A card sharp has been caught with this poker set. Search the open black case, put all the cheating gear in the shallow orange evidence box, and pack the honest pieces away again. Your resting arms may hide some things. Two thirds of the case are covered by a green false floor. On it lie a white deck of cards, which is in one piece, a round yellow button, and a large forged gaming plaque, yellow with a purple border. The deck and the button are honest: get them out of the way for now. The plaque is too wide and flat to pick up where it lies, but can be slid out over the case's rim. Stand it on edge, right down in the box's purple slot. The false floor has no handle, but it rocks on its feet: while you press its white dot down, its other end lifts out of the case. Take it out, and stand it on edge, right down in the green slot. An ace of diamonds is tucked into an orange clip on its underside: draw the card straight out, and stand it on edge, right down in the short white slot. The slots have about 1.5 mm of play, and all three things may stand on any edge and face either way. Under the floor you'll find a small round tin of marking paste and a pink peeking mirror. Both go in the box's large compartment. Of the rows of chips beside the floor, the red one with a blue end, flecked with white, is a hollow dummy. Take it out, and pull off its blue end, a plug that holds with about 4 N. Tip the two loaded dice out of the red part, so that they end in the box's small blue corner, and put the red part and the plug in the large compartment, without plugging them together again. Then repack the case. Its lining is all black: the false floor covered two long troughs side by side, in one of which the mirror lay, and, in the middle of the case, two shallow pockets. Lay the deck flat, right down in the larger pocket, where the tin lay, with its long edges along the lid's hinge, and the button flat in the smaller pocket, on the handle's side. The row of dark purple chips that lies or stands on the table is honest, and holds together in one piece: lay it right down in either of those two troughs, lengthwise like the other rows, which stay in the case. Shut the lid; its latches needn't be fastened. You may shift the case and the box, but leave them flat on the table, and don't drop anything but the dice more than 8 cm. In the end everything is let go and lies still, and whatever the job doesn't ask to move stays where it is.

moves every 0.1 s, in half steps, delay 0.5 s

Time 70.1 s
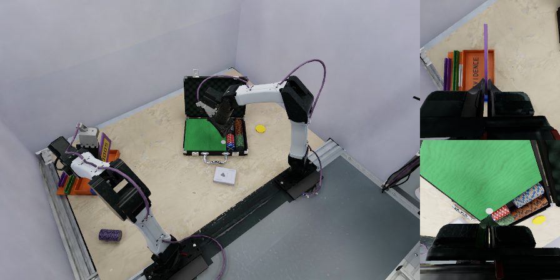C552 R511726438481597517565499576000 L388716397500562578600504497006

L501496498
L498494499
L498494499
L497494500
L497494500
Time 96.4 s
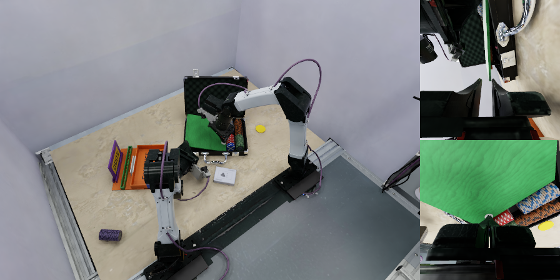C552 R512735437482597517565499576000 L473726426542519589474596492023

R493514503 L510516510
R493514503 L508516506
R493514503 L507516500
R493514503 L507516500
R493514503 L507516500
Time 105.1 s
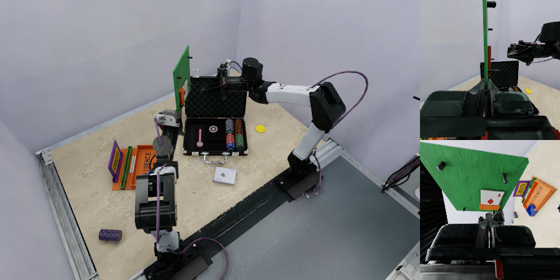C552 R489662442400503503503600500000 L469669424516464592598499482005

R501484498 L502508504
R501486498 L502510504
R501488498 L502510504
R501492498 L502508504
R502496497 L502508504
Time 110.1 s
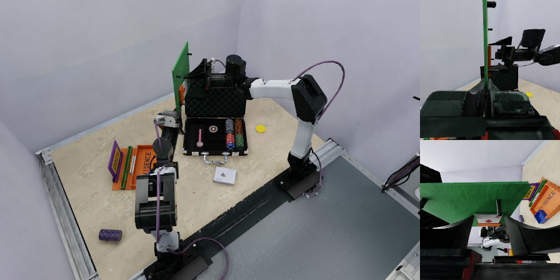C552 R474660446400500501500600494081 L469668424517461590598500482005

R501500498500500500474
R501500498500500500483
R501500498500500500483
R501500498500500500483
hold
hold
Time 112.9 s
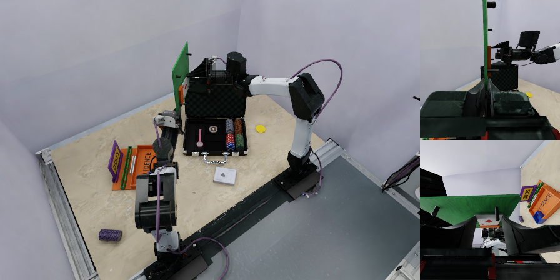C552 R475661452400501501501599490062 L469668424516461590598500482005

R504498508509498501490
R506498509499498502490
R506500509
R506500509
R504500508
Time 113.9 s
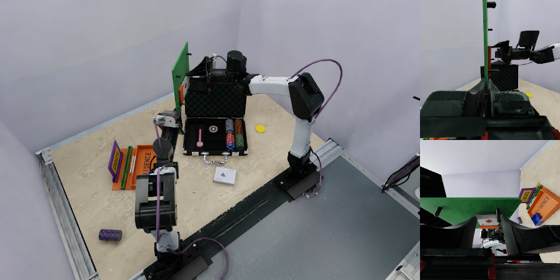C552 R475660453400501502500600495062 L469668424516461590598500482005

R500494500
R501492498
R500494500
R500496500
hold
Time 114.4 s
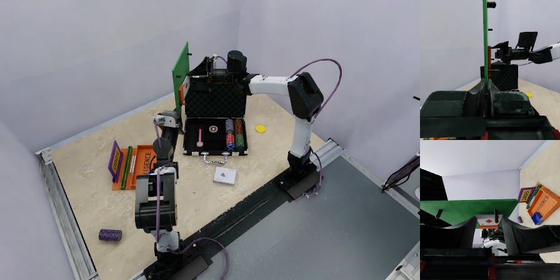C552 R475661455400501501501600492062 L469668424517461590598500482005

hold
hold
R505498496
R509498491
R516498484
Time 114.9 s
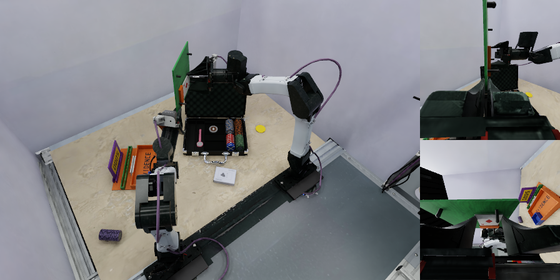C552 R475660455400500501500600493062 L469668424517461590598500482005

R525498476
R543498464498502499490
R560494454
R561496442510504500490 L482500502
R552504437519504501490 L462500505500498500496
R519526440534500500490 L447502519487492505496
R488546445547500496490 L435508530471484506496
R461558448557498496490 L437520536455480508496
R453568449561500494490 L438526532447480509496
R453576456563500494490 L432528516444478509496
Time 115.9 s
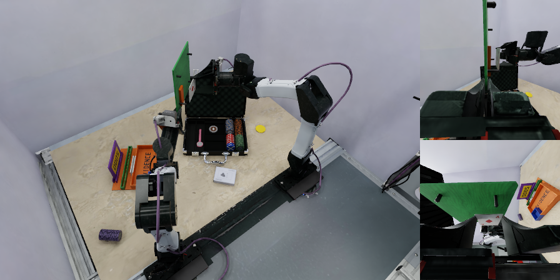C552 R484660447400500501500600494062 L468667424517460590598501482005

R451584462563504491490 L422532506441476510496
R452588464563504491490 L418538491440476509496
R453586462565504492490 L418540481437476509496
R453584462566502493490 L421540466437478506496
R454582465566502493490 L423538453437480506496
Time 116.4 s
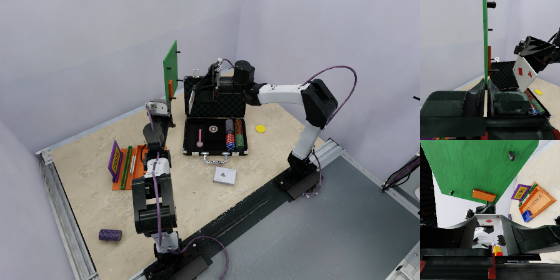C552 R478666436400500497499596527062 L455666431508481598600504492005

R454582465566502493490 L425536439438484505496
R455580463566502493490 L428536429436486504496
R453574462567502496490 L432536420436488501496
R455570463567502496490 L438540414434490500496
R469550478551504497490 L460550435446494496496
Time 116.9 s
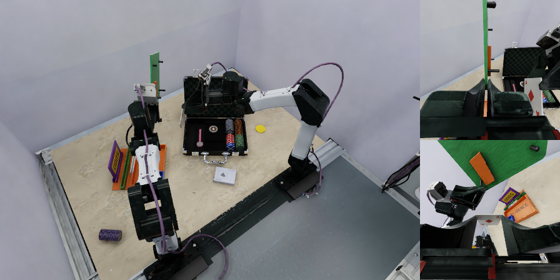C552 R470676429400503495500583556062 L441669430496512599600508503005

R470544481550504499490 L465564431444496492496
R465540480552504500490 L469568424441498490496
R470532481544504500490 L473554434450498491496
R464538472547500499490 L474540423453500491496
R464538472550500499490 L481536413450500487496
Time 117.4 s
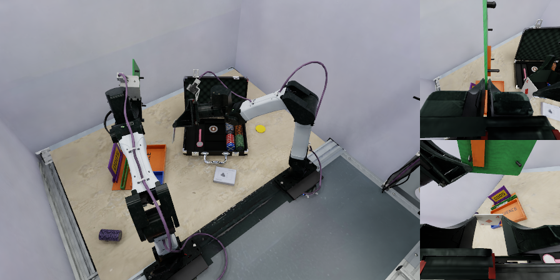C552 R461688420401508494500560580062 L426666418486539591599514510005

R467528481545502502490 L488534423455502488496
R467534474546502501490 L487532415453502484496
R467536474549502500490 L497538404450504481496
R469530478544502500490 L504536412453504479496
R467530477544500500490 L505544413458504480496
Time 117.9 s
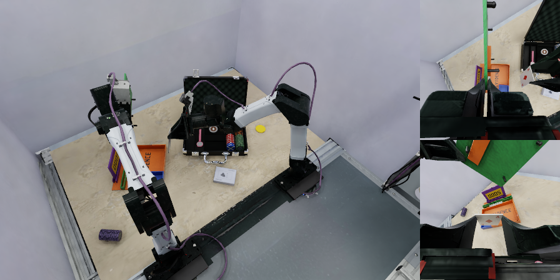C552 R456695415401511495499539592062 L420670406485562577599514509005

R469530478544502500490 L509552415461504479496
R472524480540502502490 L505568435470506484496
R478522482534502500490 L498578454481504489496
R488514489524502500490 L493588473490506493496
R492502497516502502490 L495586479496506495496
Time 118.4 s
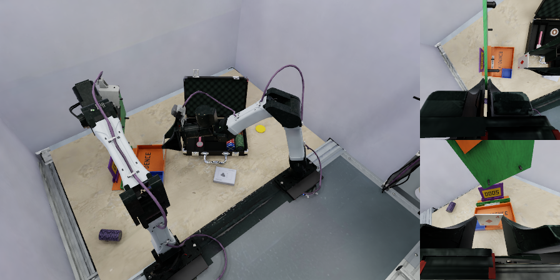C552 R450702409401513495497516599062 L415670393486577562599512508005

R496498499510502503490 L495546489506504499496
R497500498509502501490 L493528500510504503496
R498502496506502502490 L495522504512504501496
R498502496506502502490 L499528502508504499496
R498502496 L503534500503504492496
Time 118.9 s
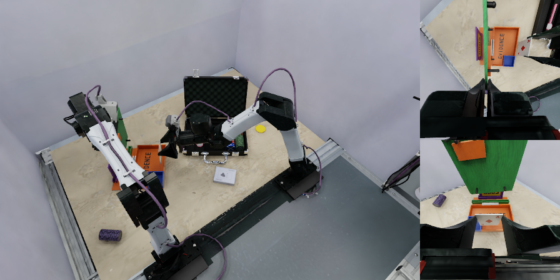C552 R446706407401514497497500600062 L413684383491587549600507506005

R499504494 L503530500500504490496
R501504496 L505528503498504489496
L507528500498502489496
L506534502496502488496
R503504500 L505538503495502487496
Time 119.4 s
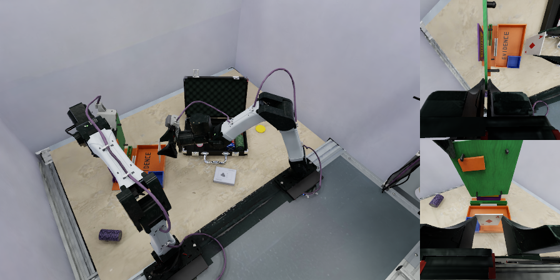C552 R446705407401513498497497600062 L410688384488584552599510506005

R503504500 L504544505493502485496
R503504500 L504544505493502485496
R503504500 L505536503495502487496
R503504500 L507526500498502489496
R503504500 L508520499498502489496
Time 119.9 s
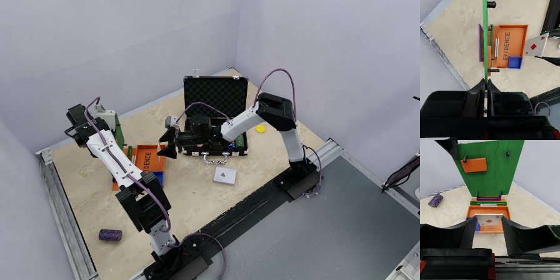C552 R445705407401512498498496600062 L409689384488584553599511505005

R503504500 L508518499498502489496
R503504500 L510520500498502489496
R503504500 L510520500498502489496
R503504500 L511518498497502490496
R503504500 L510514497497500493496
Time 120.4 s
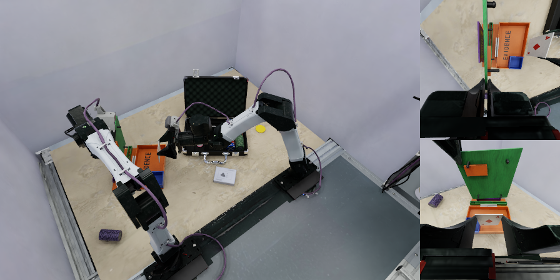C552 R445705407401512498498496600062 L408692385490585551599509505005

R503504500 L508510496
L507508493
L506508495
L506508495
L505508493
L503504495
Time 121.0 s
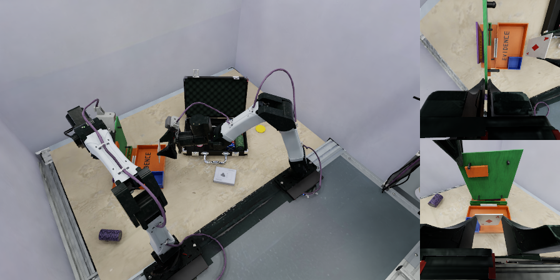C552 R446706407401513498498496600062 L408693385492585552600506505005

L502502497
hold
hold
hold
L498500499
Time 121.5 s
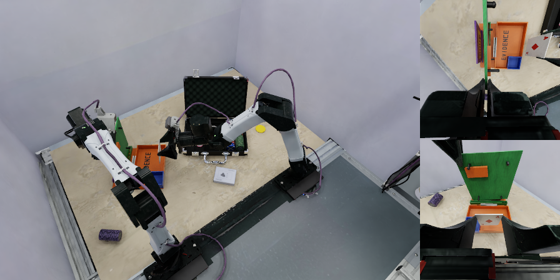C552 R446706407401513498498496600062 L409694385494586551600505504005

hold
L497506500498500499496
L497510500
L497514500497500498496
L496518502495500497496
L496524502495500494496
L496528502493500493496
L496524502495500494496
L498524503495500494496
L499522502495500494496
L499524502495498494496
L499522502495498494496
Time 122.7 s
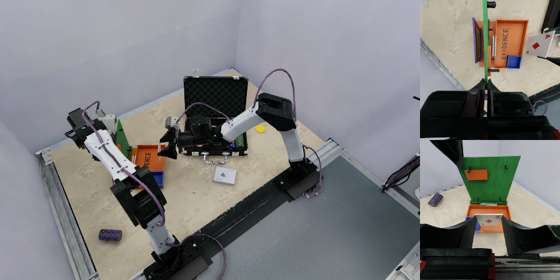C552 R446706407401513498498496600062 L409697385495587549600503504005

L500516500496498495496
L500510500
L501510498
L501508498
L501510498
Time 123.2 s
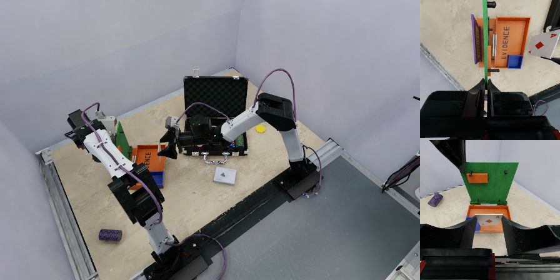C552 R446706407401513498498496600062 L408699385497588547600502504005

L501508498
L501508498
L503504500
hold
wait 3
L503502500498500499540
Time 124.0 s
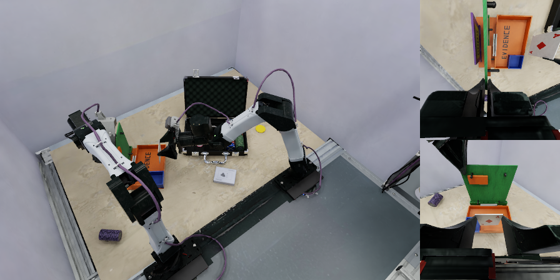C552 R446706407401513498498496600062 L408701385497589546600501504005

L503502500498500499540
L501500498498500499540
L498498499499502502513
L497496500500502503509
L496496502
L495496504
L496496502
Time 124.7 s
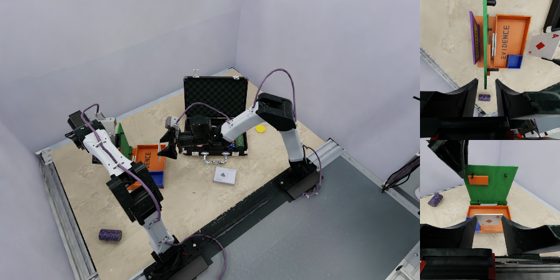C552 R446706407401513498498496600062 L409701385499589546600499506045

L496496502
R468500500500500497490 L496496502
R440502499 L496496502
R440502499 L496496502
R427514495497500493490 L497474490
R427530492497498490490 L497454480
R437526492497498490490 L500454480
R431528493497500490490 L503444468
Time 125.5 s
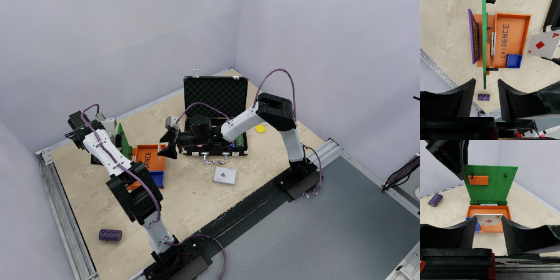C552 R443705407401512498498496600062 L409701385499589545600498505054

R430530492496500488490 L513442460
R435520491497500490490 L514446463
R445528491497500490490 L530446468
R461538492496500488490 L548452470
R462534495497502490490 L554454472
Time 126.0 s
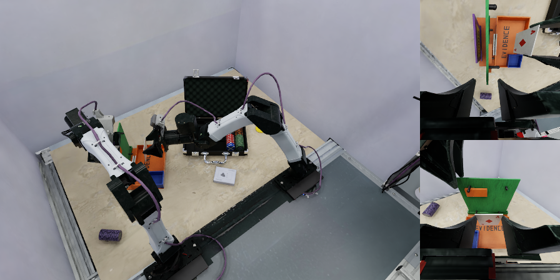C552 R431705407401512497497496600062 L407697384497589546600501505054

R462538495499502492490 L549456476
R467538494499502492490 L546462481501500498500
R469534495499502494490 L536470484
R475534494499502494490 L526476487
R479532495499502494490 L520480490
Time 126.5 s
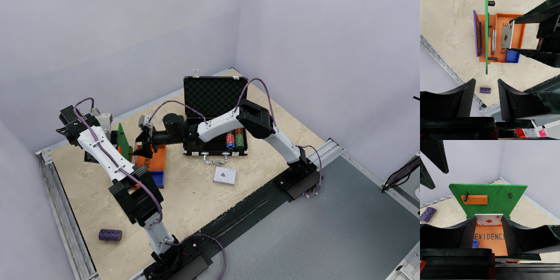C552 R420706407401513496496497600062 L410690380497589545600500505054

R482530497 L517482490
R485530497 L514482490
R486530495 L514482490
R488528496 L514482490
R488520496 L513484492
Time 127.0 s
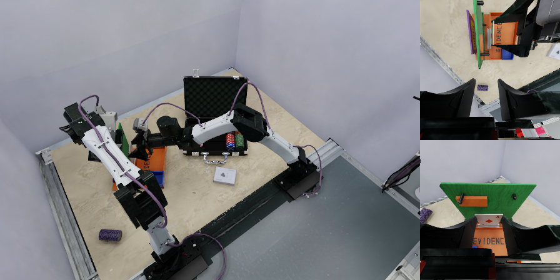C552 R415710406401514496496498600062 L414687378499589545600500503054

R488514496 L508488496
R488506496 L504496498
R491506496
R491508496 L497506500
R493512495 L497506500
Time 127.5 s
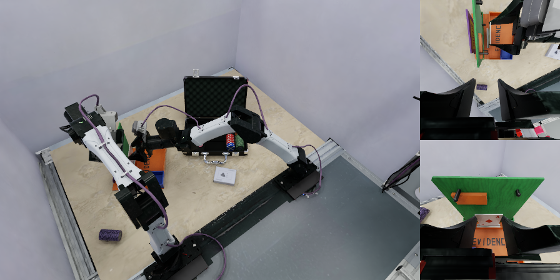C552 R415714406401516496496498600062 L415685378498589546600500504054

R497512498 L497506500
R500510500 L497506500
R500504503 L497504500
L497504500
L497504500
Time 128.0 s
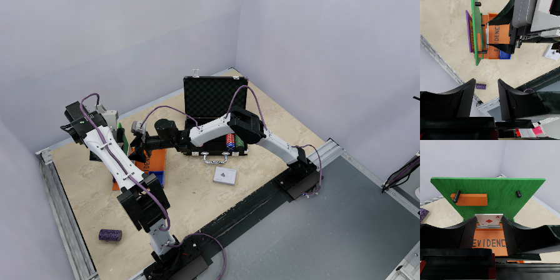C552 R414713406401515496496498600062 L416684377498589546600500505054

L499504502
L499504502
L499504502
R502502501 L499504502
R502504501 L499504502
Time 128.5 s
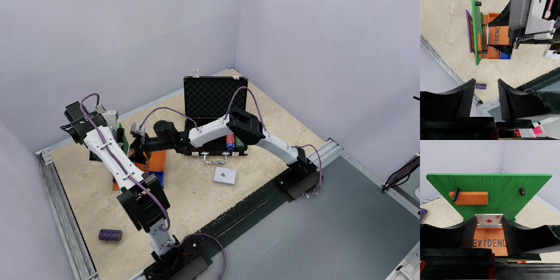C552 R414715405401516497497498600062 L416684377498589546600500505054

R502504501 L499504502
R502504501 L499504502
R502510501500500497490 L499504502
R502516501 L499504502
R502520501 L499504502
R502524501
R502526501501500496490
R502524501
R502518501
R502518501500500497490
R502520501
R502518501
R502518501
R502516501
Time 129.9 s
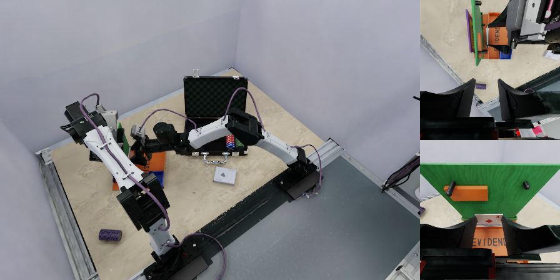C552 R414719405402519497496498600062 L416684377498589546600500505054

R502512501
R502510501
R502510501
R502508501
R502506501
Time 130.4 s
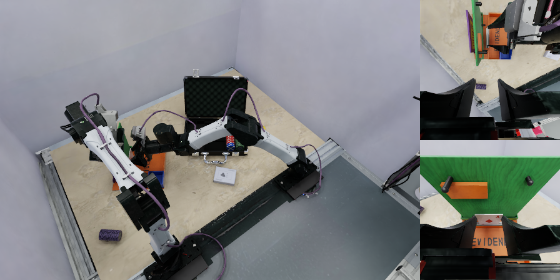C552 R414720405402519497497499600062 L416684377498589546600500505054

hold
hold
hold
R501502498500500497524 L500500500500500500508
R501502498500500497524 L500500500500500500508
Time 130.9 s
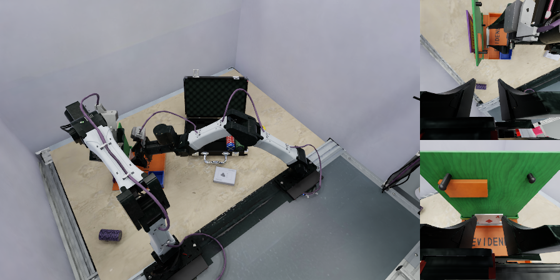C552 R414721405402519497497499600062 L416684377498589546600500505054

R501502498500500497521 L500500500500500500506
hold
hold
hold
hold
hold
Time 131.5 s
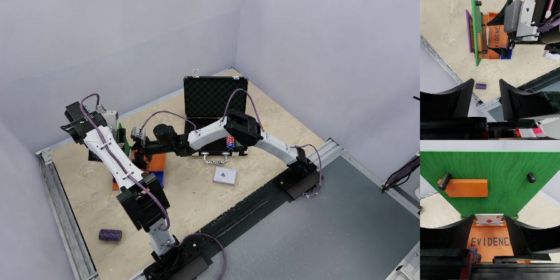C552 R414721405402519497497499600084 L416684377498589546600500505061

hold
R527490507
R557484513
R583478515501502498500
R586432517501502506500
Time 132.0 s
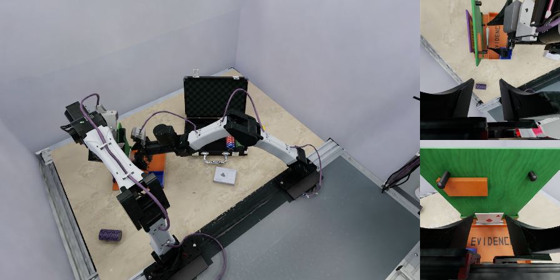C552 R414722405402521497497499600084 L416684377498589546600500505061

R553382523503502520500
R554384528504504515500
R558404532506504509500
R575430529503504500500
R584440530505504493500
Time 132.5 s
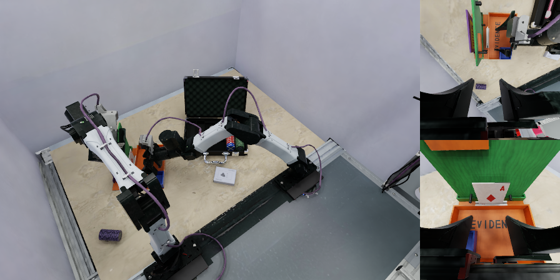C552 R427734405406533497497501600084 L416684377498589546600500505061

R587444533504504491500
R588450531505504489500
R588456531505504486500 L520510519503506500500
R590462529506504485500 L541520539504510498500
R592468529504504483500 L559528555506516499500
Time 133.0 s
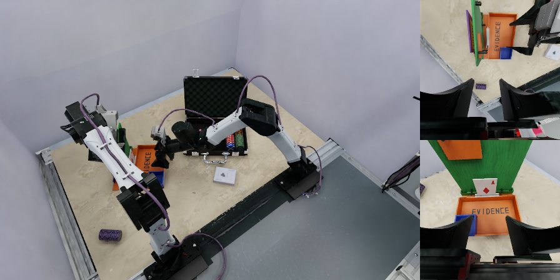C552 R440724409406535500501501600084 L416684377498589546600500505061

R573474522505502486500 L546514545507510500500
R573476522505502486500 L541508546512506501500
R575478522505502486500 L541506549514504500500
R591484523506502482500 L553512557514508500500
R573478522504500488500 L545502547513506502500
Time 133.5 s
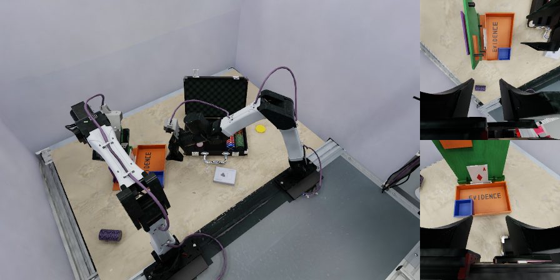C552 R456720414411545504505501600084 L421688382502589545600498498061

R573476522504500488500 L546498550516506502500
R578480521505500486500 L542502552514506500500
R594488520504502481500 L551508559514508500500
R576486515503500485500 L542502547513506499500
R574484516503500485500 L543510550513506499500
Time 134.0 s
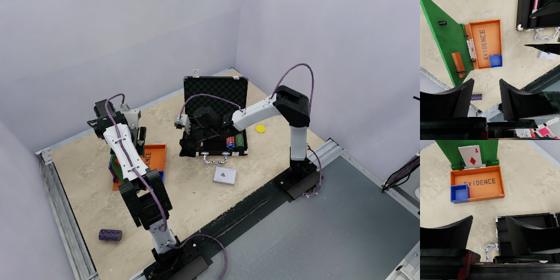C552 R469718418416554507509500600084 L432695391508588547599497488061

R580490518503500482500 L542518555511506498500
R598494521502500480500 L551526563510508497500
R580492515502500484500 L542520555510506497500
R580490512502498484500 L542520555510506497500
R582494509501498481500 L542518555510506497500
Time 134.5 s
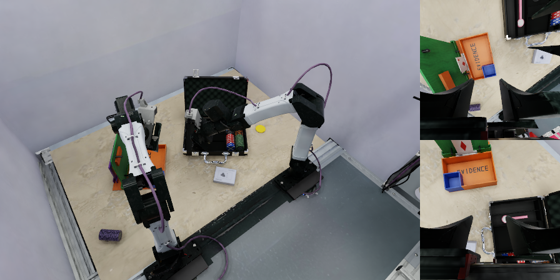C552 R481715422421560511512498599084 L442697399512585551598499480061

R596498514501498478500 L552520564512508496500
R579496510500498483500 L545516554510508497500
R580496508500496483500 L547516555510508497500
R584498506500496480500 L544514559512508496500
R598500511499498477500 L555518568512510496500
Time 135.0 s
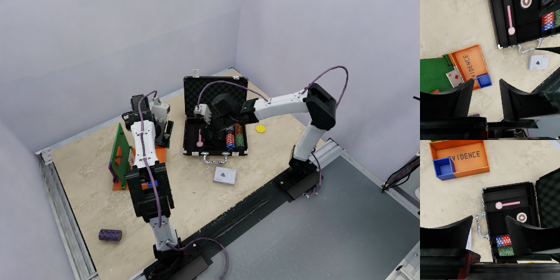C552 R494714426428568514516497599084 L450702408516583553596499474061

R581498506500498483500 L544510559512508496500
R575500502500496483500 L548506561512508496500
R570504498497494483500 L546496567517508497500
R575506502498496482500 L555496578520510497500
R560502501498496486500 L545490569518508496500
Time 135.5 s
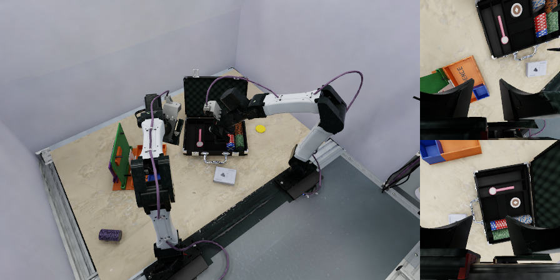C552 R508712430436575517519495598084 L461709417521582553594498465061

R548500498498494489500 L548492571518508496500
R541502495499494492500 L548490574518508496500
R540500496499494492500 L558492583519512494500
R531496495499494494500 L550490568516510494500
R522498493500494497500 L554492565516510494500
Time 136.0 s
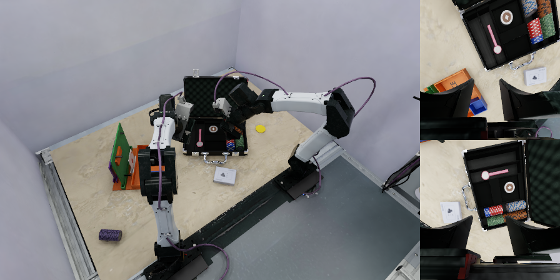C552 R519712433444580518521493597084 L471716425527581553590498457061

R513498492498494499500 L553492567517512493500
R510498493500494500500 L562490581520514492500
R509496494499494502500 L552488569517512493500
R507496493499494502500 L557492565515514493500
R507498493 L558492566515514493500
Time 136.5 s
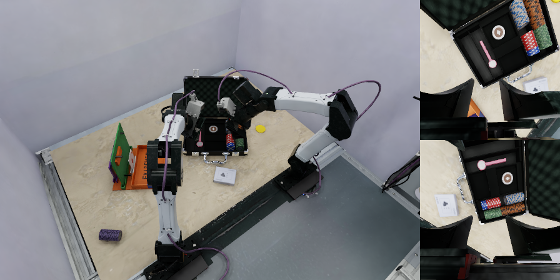C552 R524712434448583518521492597084 L481721435531579554587500450061

R505502493 L561490576517516493500
R503504495 L553492560515514493500
R502504497 L550492550513514495500
L541486546513512495500
L537478548515510493500
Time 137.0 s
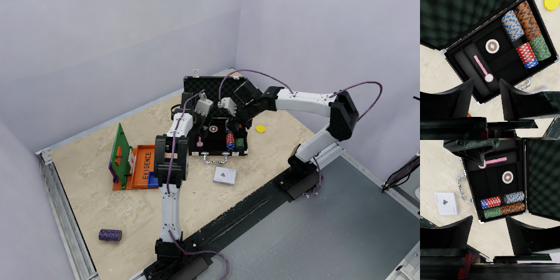C552 R525711434447583517519492598084 L489725445535576555584501445061

L533480543513510495500
L531482536512510494500
L527482531511510495500
L525480527511508495500
L523478526509508494500
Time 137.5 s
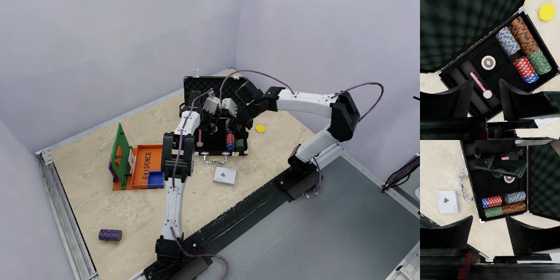C552 R526712433447583516518493598084 L498729453540573555580502440061

L523478526509508494500
L523478526509508494500
L519482518508506496500
L515482510505506496500
L513478509505506496500
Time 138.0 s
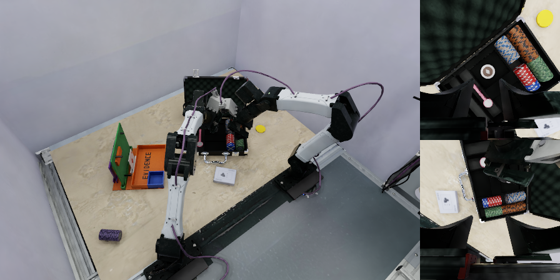C552 R526712433447583516518493598084 L501731456542572555578503438061

L510478510505504496500
L507478510505504496500
L509478509505504496500
L507480507505504496500
L507486505
